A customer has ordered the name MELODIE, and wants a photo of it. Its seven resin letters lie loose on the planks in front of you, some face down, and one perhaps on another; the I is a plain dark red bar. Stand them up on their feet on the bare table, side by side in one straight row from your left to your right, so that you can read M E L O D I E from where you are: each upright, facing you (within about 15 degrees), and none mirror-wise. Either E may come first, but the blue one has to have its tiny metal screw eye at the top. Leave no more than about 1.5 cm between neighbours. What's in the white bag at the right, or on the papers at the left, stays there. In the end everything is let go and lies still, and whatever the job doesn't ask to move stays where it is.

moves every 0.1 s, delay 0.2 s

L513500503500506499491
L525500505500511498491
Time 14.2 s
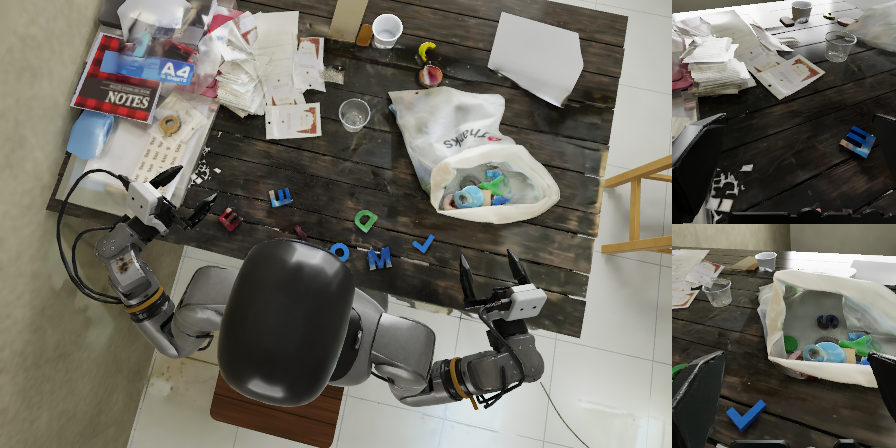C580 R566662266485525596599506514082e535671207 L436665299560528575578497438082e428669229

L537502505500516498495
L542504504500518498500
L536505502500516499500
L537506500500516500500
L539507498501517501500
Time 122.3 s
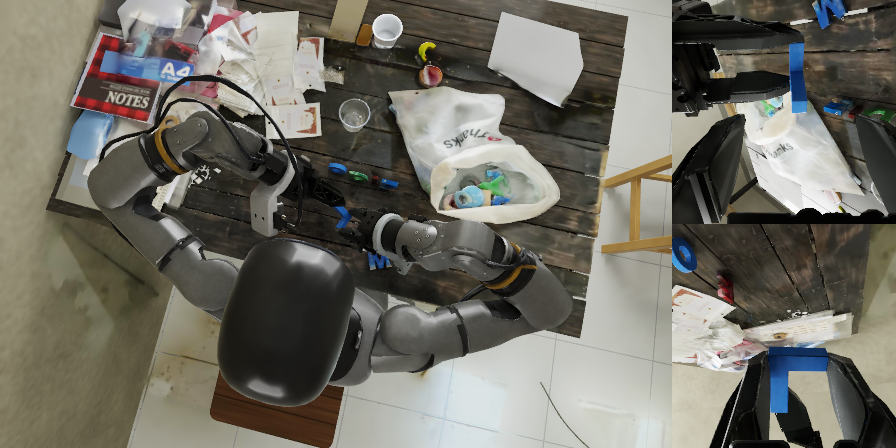C580 R502654278437571531446488417031e568626247 L498645285567571477437570533061e427622286

R500498503 L506509497499500501482
R500498502 L505509498
R500499502 L505508498
R500499501 L503506499
L502506499
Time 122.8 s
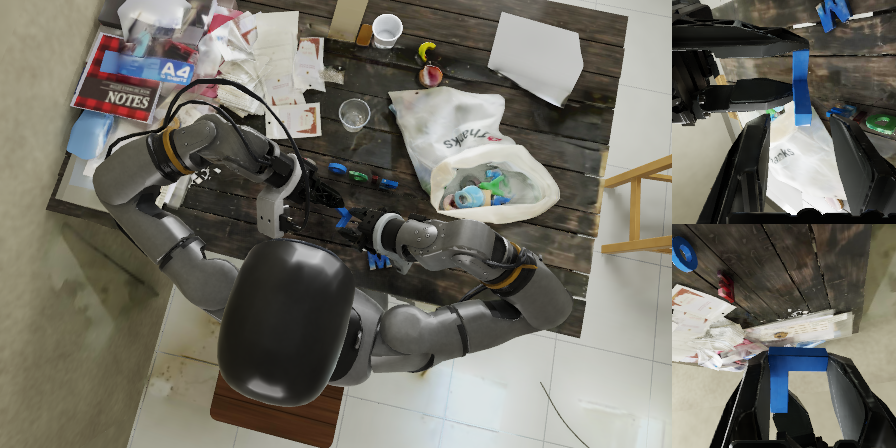C580 R502654278437571531446488417031e568626247 L500647284567570475437571532032e428623287

L503506499
L504507499
L503506499
L501505499
L500503499
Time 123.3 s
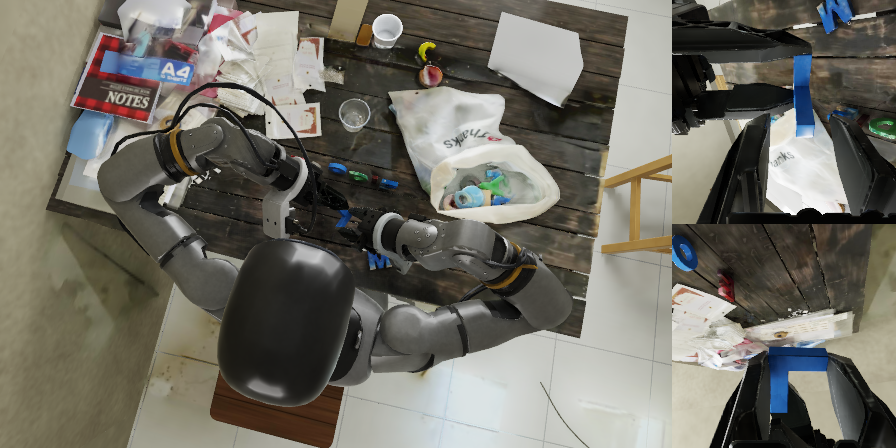C580 R502654278437571531446488417031e568626247 L502648283567570475437571532032e429624288

L500502500
L499502500
L499502500
L499502501
L499502500
L499502500
L499502501
L499502501
L499502501
L499502501
L499502501
L499501501500500500468
L499501501500500500468
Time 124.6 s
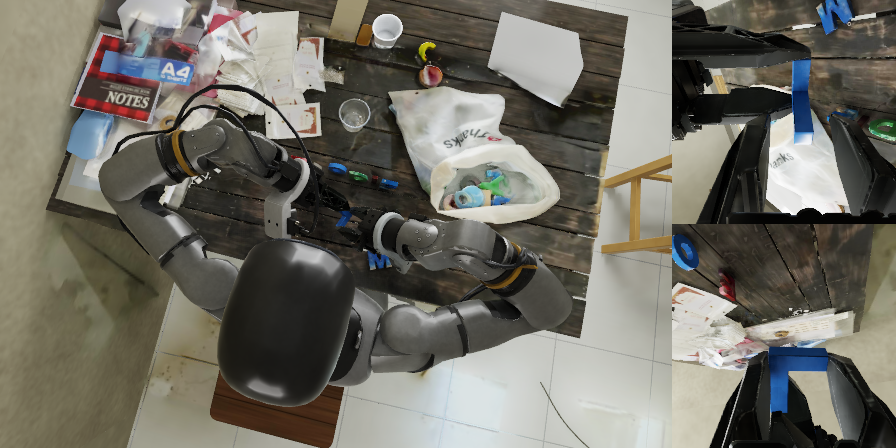C580 R502653279437571531445488417031e568626247 L502649283567570475437571532032e429624288

L500501501500499500482
L500501500500499500493
L500501500500500500493
L500501500500500500493
hold
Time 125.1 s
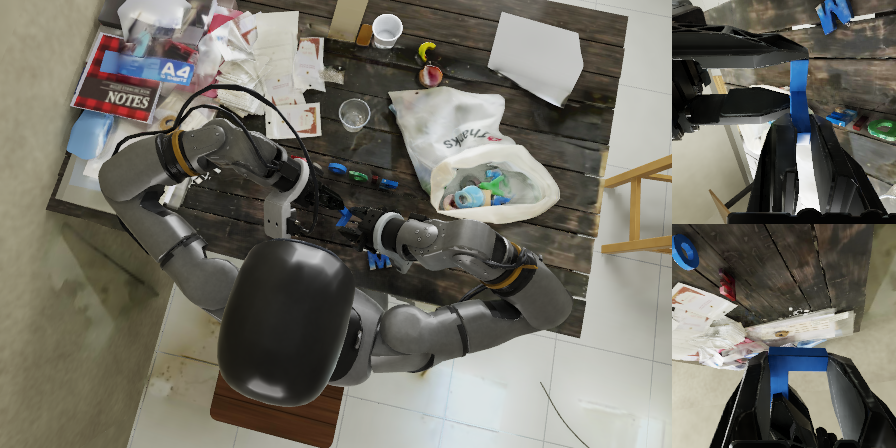C580 R502653279437571532445488417031e568626247 L502649283567570475437571532009e429624288

hold
hold
hold
R500500500500500500516
R500500500500500500516
R500500500500500500514
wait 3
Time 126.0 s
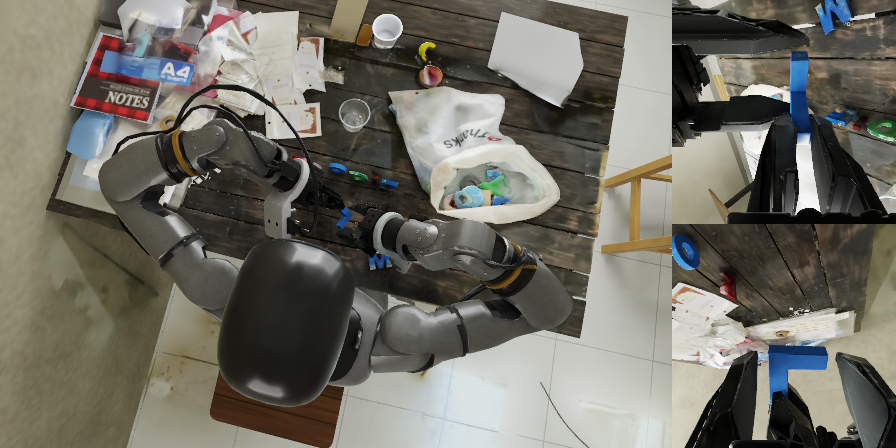C580 R502653279437571532445488417045e568625245 L502649283567570475437571532009e428624287

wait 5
R509489495 L497500503500496502492
R519479490 L493500507499492504492
R512484493497503504500 L489501510498488507492
R498495498494504508500 L488501512497486507493
R490505500489507513500 L488503512497484508493
R492509501486511514500 L487504513498484508493
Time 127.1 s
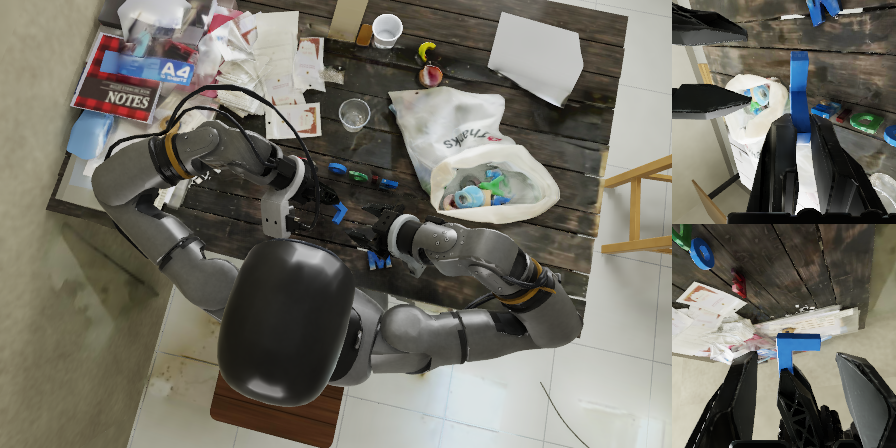C580 R507649278437570533443487419045e569624240 L499650286565574482430567525009e427623286

R495511501485513515500 L488505513498484508493
R496511501486513514500 L488505513497484508492
R498511501486513513500 L488506513497483508492
R498510502487513512500 L488506513497483509492
R500511502486514511500 L488507513498483509492
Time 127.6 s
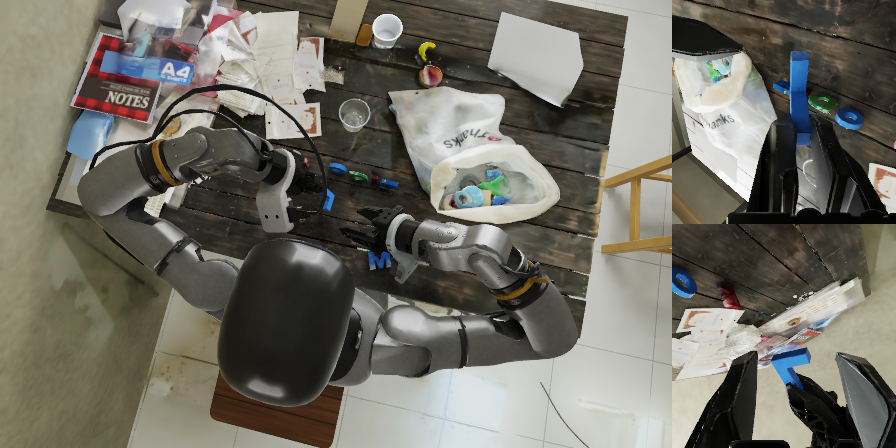C580 R505654279429563532434458438045e570628237 L494652292558582495418558503009e424621283

R501512502485515511500 L489507513498483508492
R502512502485515510500e501509493 L490508513498483508492
R502512503484515510500e500510494 L490508514498483508492
R503511503485515509500 L491508514498483509492
R505511504485516508500 L491508514498483509492
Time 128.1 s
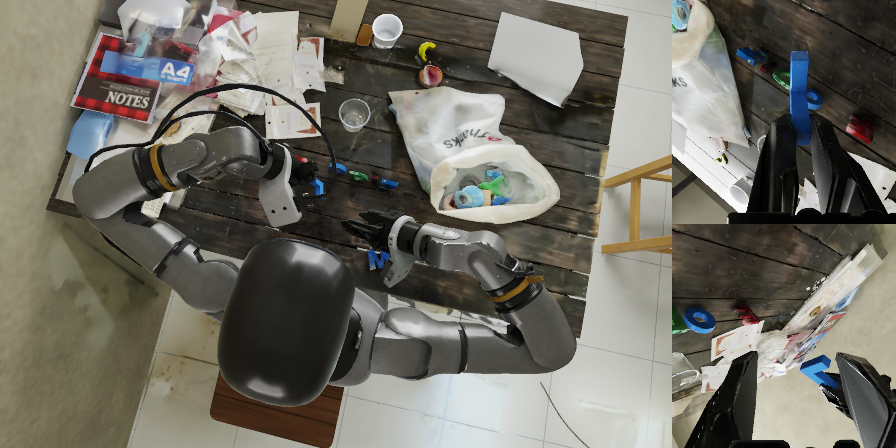C580 R506660280428560536430439462045e570630233 L490655297548588505414548483009e424620282

R505513502483516507500 L492509513498483509492
R506513502483517507500 L492509514499483508492
R507513501482517506500 L493509513499483508493
R507514500482517506500 L494509514500483508493
R507513500482516506500 L495509513499483509493
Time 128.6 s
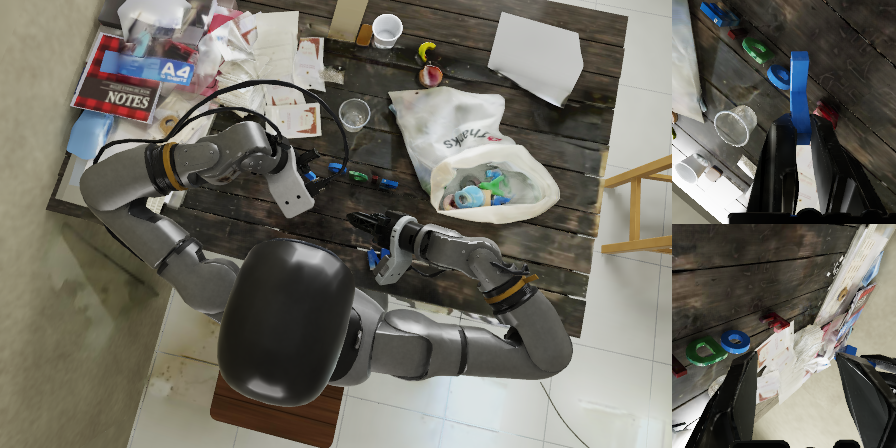C580 R509666282432561539432427495045e570632231 L487659301534593511415536461009e427619285

R508515499481516505500 L495509514500483509493
R509515497481516504500 L496510514500483508493
R508515496481516504500 L497510515500482508493
R508515494481516503500e500505497 L498510515500482508492e520492509
R508515494481515503500 L498509515500482508492e522491509
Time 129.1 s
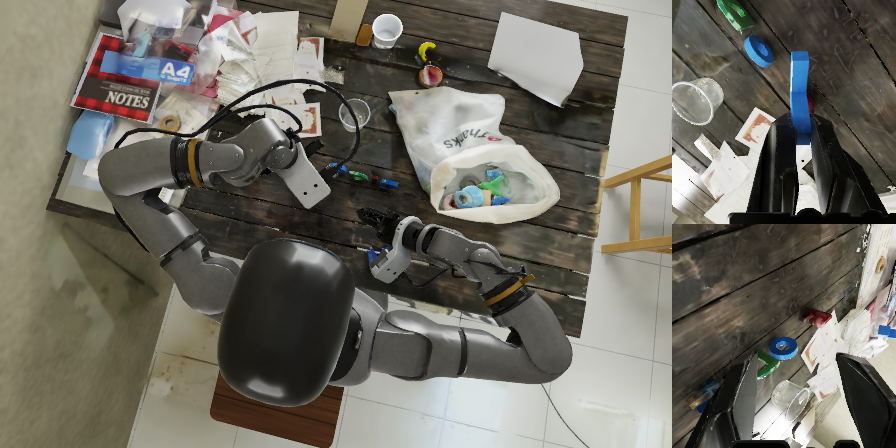C580 R514673283439569539440427533045e570632229 L485664306517597514423522440009e434618290

R508514493481515503500 L497511514499481508492
R508512493481514502500 L498513512499481508492
R507515490479514502500 L500511513500482508492
R507516489479514502500 L501510513500482508492
R507516488480514502500 L501510513500482508492
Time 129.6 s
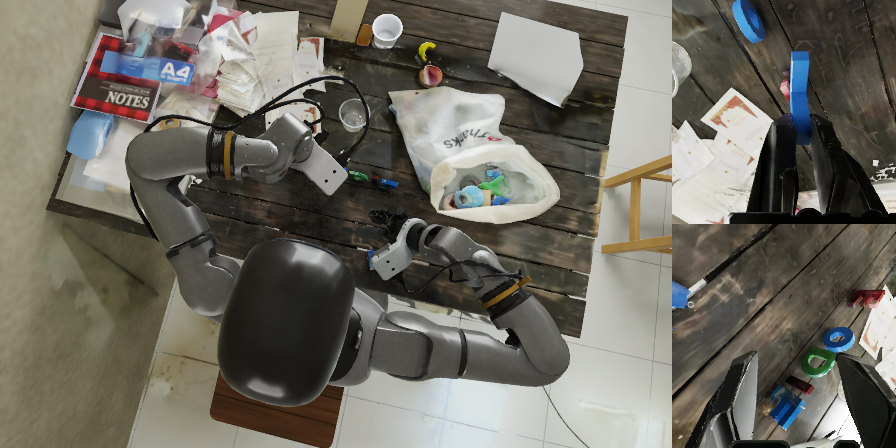C580 R519679281445577533451439562045e570633228 L485669310502599515436513425009e443617294

R507515486480514502500 L501511513500482508492
R506515484479513502500 L502512512500482508492
R506516484478513501500 L502512512500482508492
R506516482478513501500 L502511512500483507492e527502501
R505516482479512501500 L501511512500484506492e525502500
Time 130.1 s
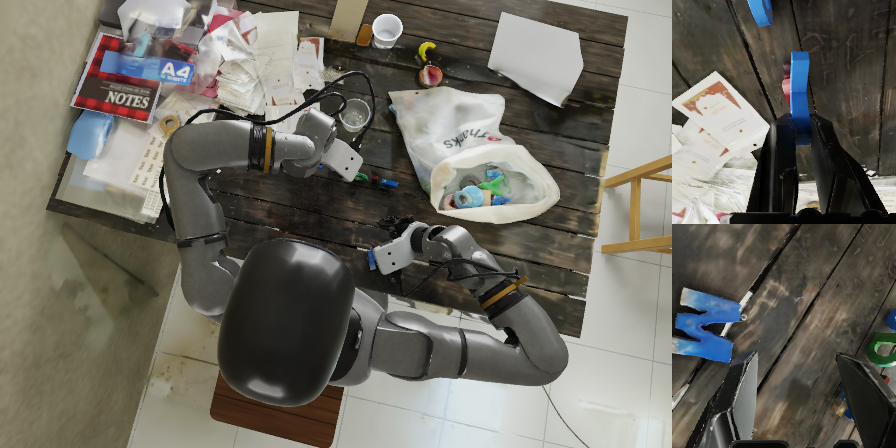C580 R523687276451585519468463587045e570634228 L487676314484598511456503410009e455619297

R502510486485508501500 L500506509501489504492
R501509487487506501500 L500503508502492503492
R500508488488505501500 L499502507501494503492
R500508488488505501500 L501502506501494502492
R499506490490505501500 L500501506501495502492
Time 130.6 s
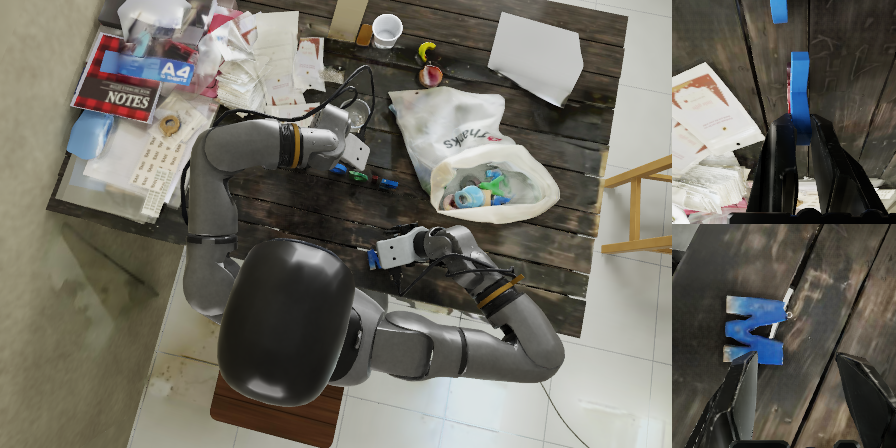C580 R526692271453588505481484597045e570636229 L488680316476597507470499405009e463621297

R499505491492504501500 L499501505502497501492
R498504492494503501500 L499500504
R498503492494502501500 L499500504
R498503492494502501500 L500500504
R497503493494502502500 L500500504
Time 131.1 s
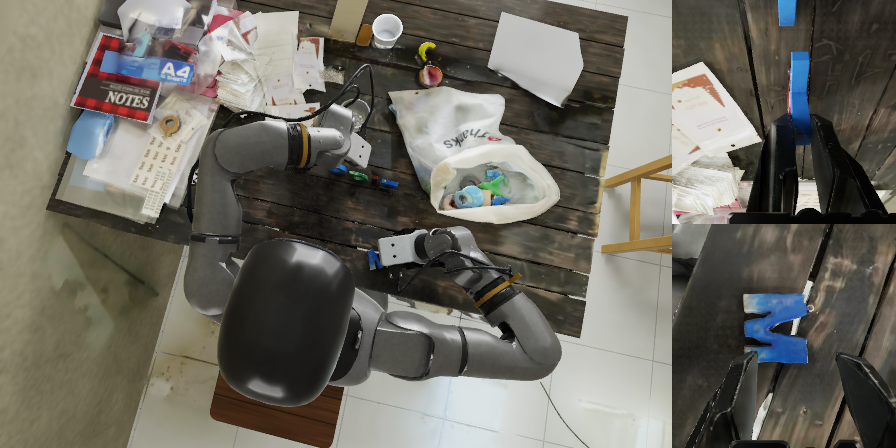C580 R527695268454589500488494599045e570637229 L488681316474597505474498404009e466622297

R497503493494502502500 L500500504e503495498
R497501495496501502500 L500499504e503494498
R497500496 L500498503
R496499497 L500497504
R495499497 L500496505
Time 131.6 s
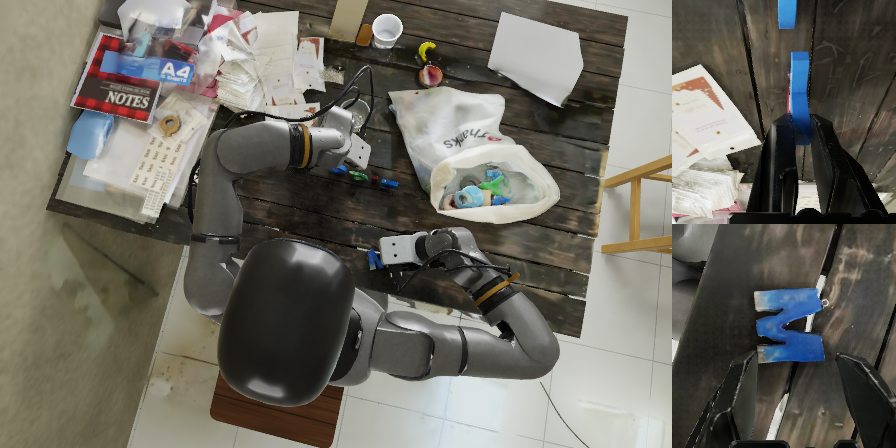C580 R528696267454589496491500600045e569638230 L488683316474597505474498404009e466622297

R495498497 L500496505
R495498497 L500495505
R495498497 L500495505
R495498497 L500496505
R495498497 L500496505
R497499498 L500496505
R498500498 L500496505
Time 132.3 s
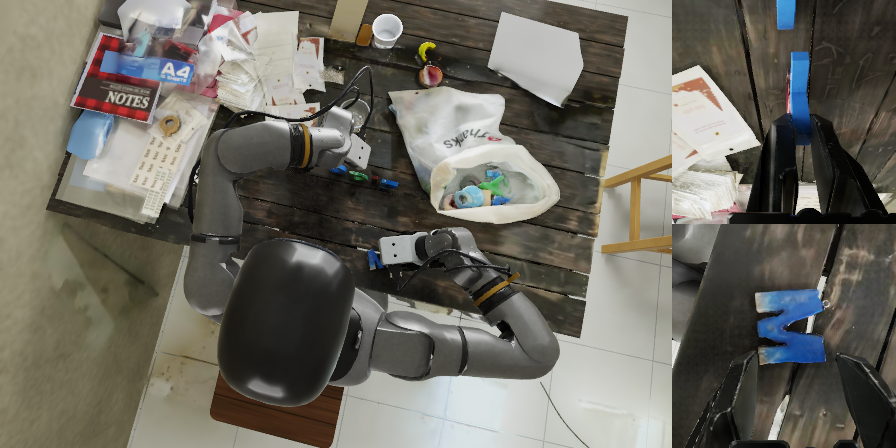C580 R527696266453588495491500600045e569638229 L488683316474597505474498404009e466622297

L500496504
L500496504
L500496504
L500497504
L500497503
L500497503
L500497503
L500497503
L500497503
L500497503
L500497503
L500498503
L500499502
L500499502
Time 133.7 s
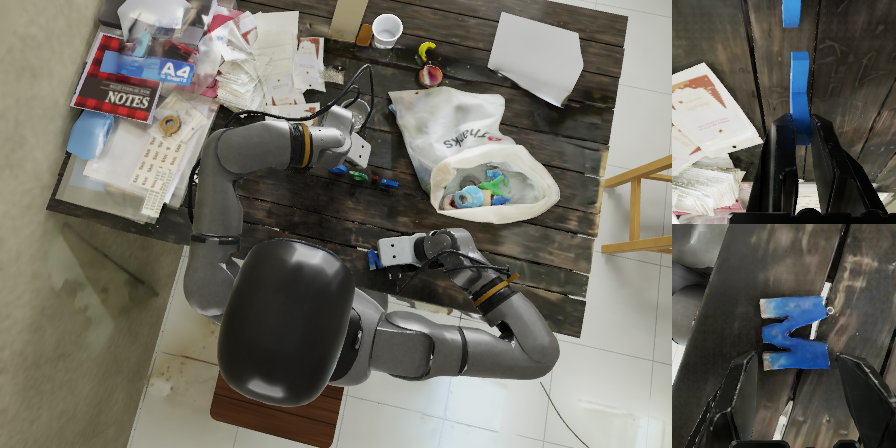C580 R527696266453588495490501600045e569638229 L488682317474596506474499404009e466621297

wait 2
R500500500500500500530 L500504501
R500499501500500500530 L499509501
R500500501500500500518 L499514501
R500500501 L499515501
L500515501
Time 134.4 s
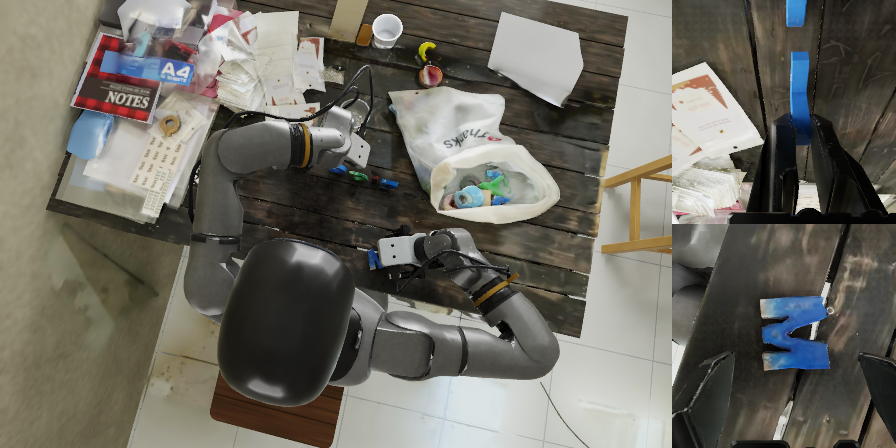C580 R527696266453588495490501600072e569638229 L488684317474596507474500403009e466622297

L501515501
R500504501500498500500 L501514500
R501508501500496500500 L501512500
R502510501501495499500 L501509500
R503508501501497498500 L502506500
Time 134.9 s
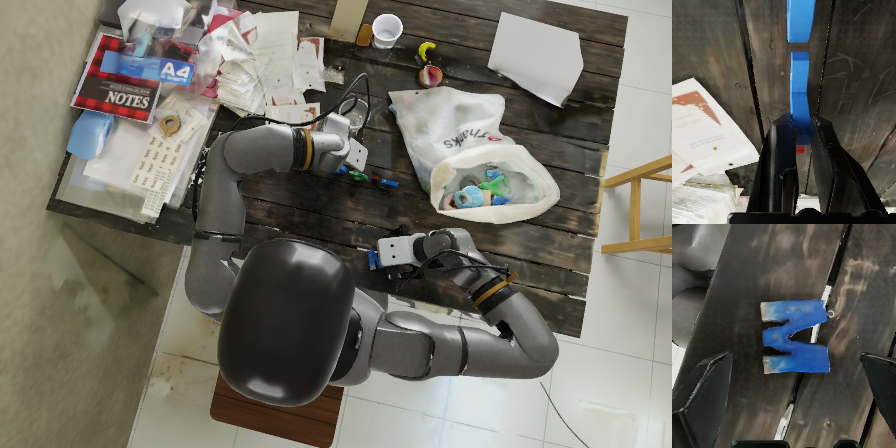C580 R526696266452587494489501599074e569639230 L487690318474596507474500403009e467627297

R502506501 L502505500
R502506502 L502506499
R502507502 L502507499
R502507502 L502506499
R502507502 L501506499
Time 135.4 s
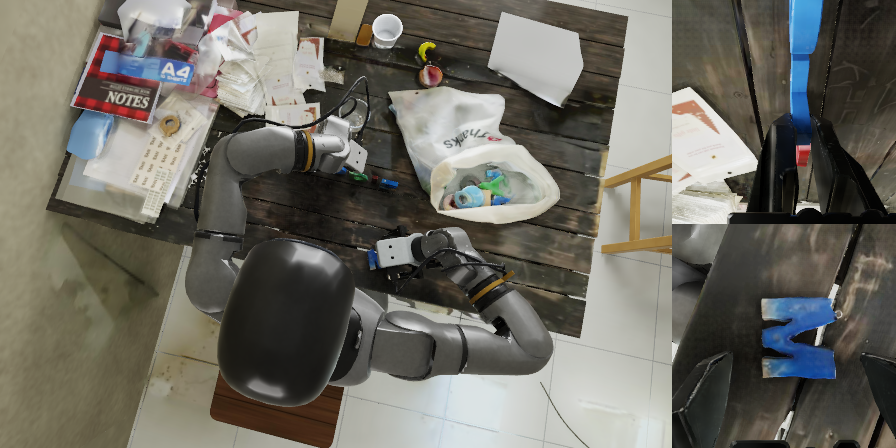C580 R526699266452587492486501599074e569641230 L487692318474596507474500403009e467629298

R502506501 L501505499
R502504501 L501504499
R502502501 L502502499
R502502501 L502502499
R501501501 L501501499
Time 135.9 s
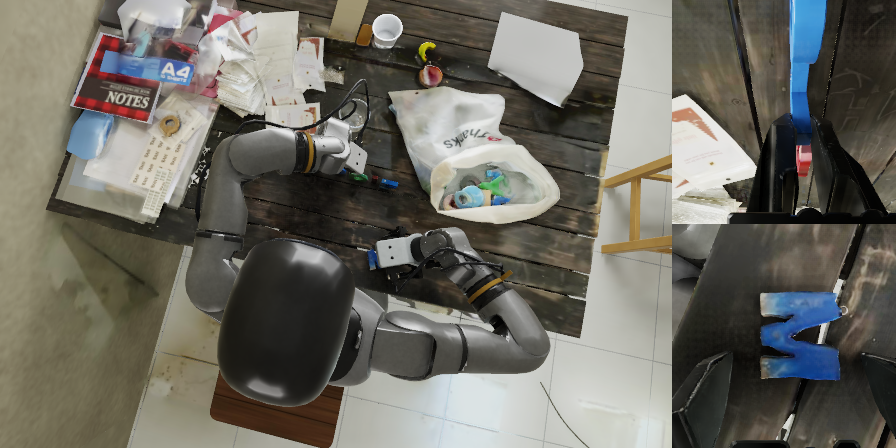C580 R526701265452587492485502599074e569642231 L487694318474596507474500403009e467630298

R501501501
R501502501
R501501501 L501501499
R501501501 L501501499
R501501501
R501501501
R502501501
R501501501
R501501501
R501501501500500499460 L500501499499500500526
R501501501500500499460 L500501500500500500526
R501501499500500500460 L500500500500500500519
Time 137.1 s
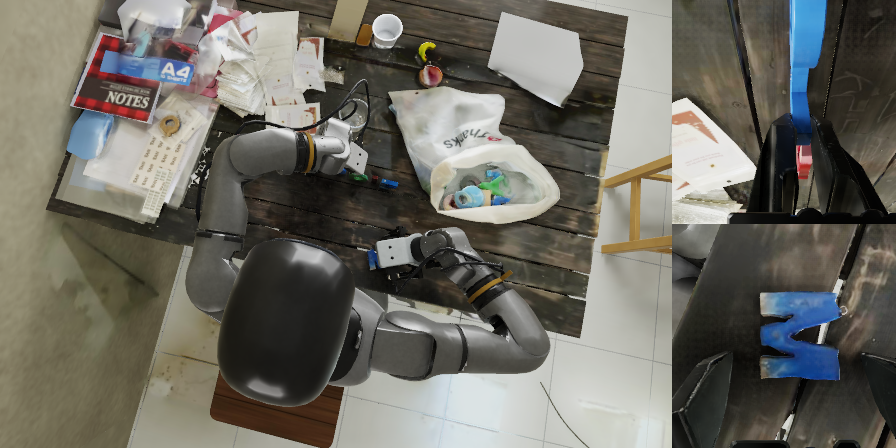C580 R526701266452588493486500599062e569642231 L488694318474596507474500404014e467630298

R501501499500500500460
R501501499500500500460
R502501499499500499460
R502501499499500499460
R502501500
